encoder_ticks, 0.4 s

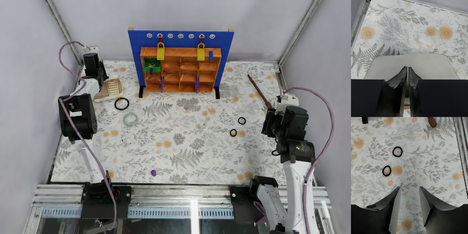R joints -8 41 49 -46 0 0, 227 -336 224, 80 -11 -60, -14 -99 -1, 30. L joints 8 120 86 2 -4 -5, 568 399 116, 83 21 -52, 25 -97 0, 4. Camera -176 25 981, 50 0 -87, 0 -100 0
1955,2515,2610,1528,2046,2049,30,2140,3408,3022,2066,1998,1991,4

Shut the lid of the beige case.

1955,2515,2610,1528,2046,2049,30,2115,3322,2850,2179,1970,1984,3
